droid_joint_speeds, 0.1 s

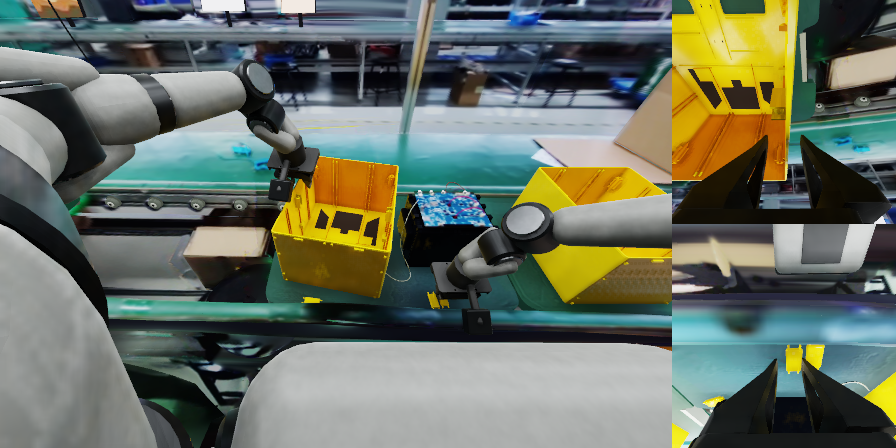R joints -70 61 -97 -111 -59 -26 -41, 349 -185 12, 10 0 -99, -2 100 0, 29. L joints -72 38 -64 -78 -67 -59 -34, 570 147 157, 29 -7 -95, 22 98 -1, 40. Torso joints 536. Base. Camera 61 61 537, 70 0 -72, 0 -100 0

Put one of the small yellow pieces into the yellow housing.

[0.00, 0.00, 0.00, 0.00, 0.00, 0.00, 0.00, 0.70, 0.00, 0.00, 0.00, 0.00, 0.00, 0.00, 0.00, 0.59, 0.000, 0.000, 0.000, 0.00]
